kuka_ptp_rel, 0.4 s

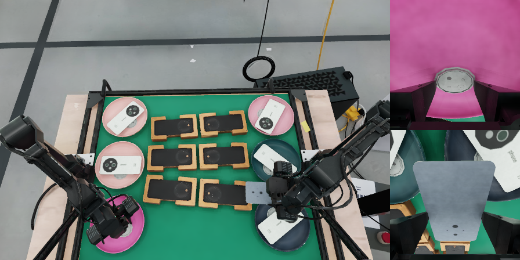R joints 39 65 41 -48 17 42, -106 -256 101, 4 42 -91, -100 9 -1, 73. L joints -46 82 30 -14 1 3, -205 274 18, -31 -26 -91, 64 -77 0, 53. Camera -274 -6 989, 42 1 -91, -1 -100 -2

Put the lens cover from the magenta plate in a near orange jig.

R: GRIP(32.5)
L: PTP_REL {A1 -0.04, A2 -3.65, A3 3.13, A4 -6.87, A5 -0.02, A6 -0.04}
L: GRIP(13.1)
